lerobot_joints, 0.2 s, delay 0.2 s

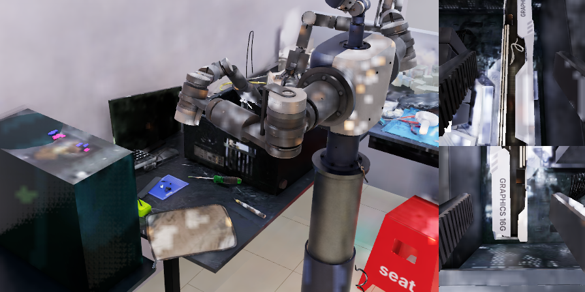R joints -22 24 25 -94 101 85 -61, 442 -417 263, 3 38 -93, 100 -5 1, 61. L joints -1 103 21 -54 46 -40 -134, 455 -232 270, -3 -66 -75, -100 5 0, 62. Camera -625 1514 1222, 52 -71 -48, -81 -59 0
{"right_j1.pos": -22.0, "right_j2.pos": 24.4, "right_j3.pos": 25.3, "right_j4.pos": -93.8, "right_j5.pos": 100.6, "right_j6.pos": 84.7, "right_j7.pos": -61.4, "right_grip.pos": 82, "left_j1.pos": -1.5, "left_j2.pos": 102.5, "left_j3.pos": 21.1, "left_j4.pos": -53.6, "left_j5.pos": 45.9, "left_j6.pos": -39.9, "left_j7.pos": -133.8, "left_grip.pos": 82}

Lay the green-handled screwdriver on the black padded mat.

{"right_j1.pos": -22.5, "right_j2.pos": 24.1, "right_j3.pos": 25.2, "right_j4.pos": -93.7, "right_j5.pos": 100.8, "right_j6.pos": 84.2, "right_j7.pos": -61.8, "right_grip.pos": 84, "left_j1.pos": -4.5, "left_j2.pos": 100.6, "left_j3.pos": 22.0, "left_j4.pos": -54.1, "left_j5.pos": 47.6, "left_j6.pos": -45.6, "left_j7.pos": -127.8, "left_grip.pos": 85}
